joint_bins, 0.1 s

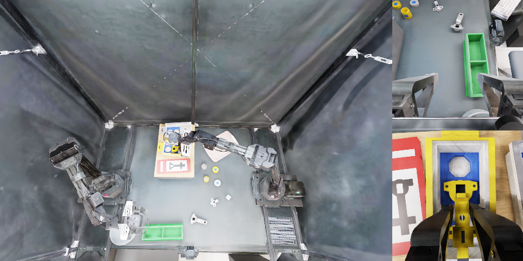R joints -24 27 -17 13 51 -28, 208 81 145, 3 51 -86, 100 -4 1, 18. L joints -56 -24 44 39 56 -75, -173 222 179, 1 -60 -80, -100 0 -1, 62. Camera -164 1 1135, 44 -2 -90, 1 -100 3

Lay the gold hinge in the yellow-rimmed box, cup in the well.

128 129 127 128 128 128 0 128 128 128 128 128 128 253
